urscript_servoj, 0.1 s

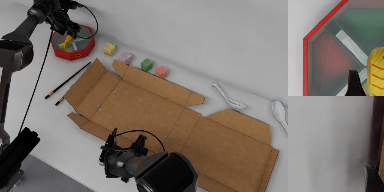R joints 68 101 -41 -61 40 29, 224 -65 40, 58 -2 -81, 81 -1 58, 25. L joints 16 142 -132 -4 65 10, 556 436 73, 34 3 -94, 9 -100 0, 47. Camera -201 -297 984, 54 28 -79, 46 -89 0
servoj([1.1788, 1.7627, -0.7230, -1.0653, 0.6934, 0.5058]) # right
rq_move(190) # right
servoj([0.2815, 2.4763, -2.3060, -0.0721, 1.1309, 0.1828]) # left
rq_move(135) # left

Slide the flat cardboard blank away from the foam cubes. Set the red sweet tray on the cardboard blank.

servoj([1.1692, 1.7637, -0.7124, -1.0656, 0.6731, 0.5107]) # right
rq_move(193) # right
servoj([0.2768, 2.4891, -2.2870, -0.0816, 1.0954, 0.1837]) # left
rq_move(137) # left
